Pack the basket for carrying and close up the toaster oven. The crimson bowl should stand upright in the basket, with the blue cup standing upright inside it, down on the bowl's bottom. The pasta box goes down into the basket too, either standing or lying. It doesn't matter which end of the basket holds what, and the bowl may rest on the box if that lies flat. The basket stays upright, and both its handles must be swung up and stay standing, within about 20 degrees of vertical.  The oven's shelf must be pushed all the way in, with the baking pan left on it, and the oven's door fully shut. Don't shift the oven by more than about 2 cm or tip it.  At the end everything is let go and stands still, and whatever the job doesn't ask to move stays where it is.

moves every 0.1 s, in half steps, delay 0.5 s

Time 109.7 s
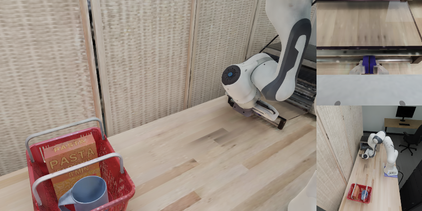C531 R609638460559571538446499584000e592494392

R524390503483500525500
R532390506482500530500
R537392509479498533500
R543398511477498536500
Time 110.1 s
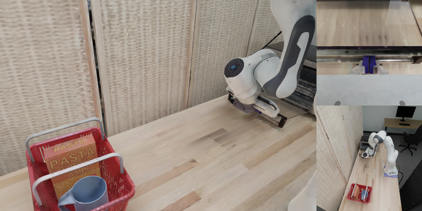C531 R608634461554577534446500584000e594491389

R548404512477498538500
R552412516476496540500
R555422519474496541500
R559432520472496542500
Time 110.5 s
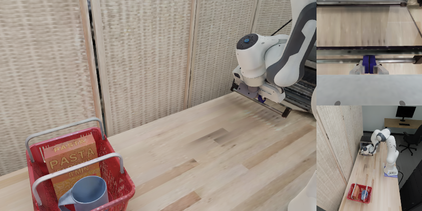C531 R610622463541587526447500585000e600485380

R558442522470494540500
R557454526470494543500
R554462529470494543500
R545472537473494543500
